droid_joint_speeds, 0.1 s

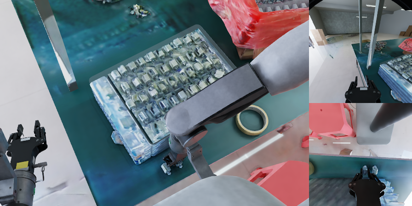R joints 90 44 -129 -119 -25 -8 57, 258 -148 18, 1 0 -100, 0 100 0, 18. L joints 10 34 17 -125 -34 32 14, 469 151 181, 88 -29 -37, -31 -95 0, 33. Camera 100 19 841, 38 -22 -90, -50 -87 0

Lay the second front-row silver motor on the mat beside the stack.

[0.01, 0.02, 0.00, 0.00, 0.00, 0.00, 0.01, 0.92, 0.00, 0.00, 0.00, 0.00, 0.00, 0.00, 0.00, 0.52]
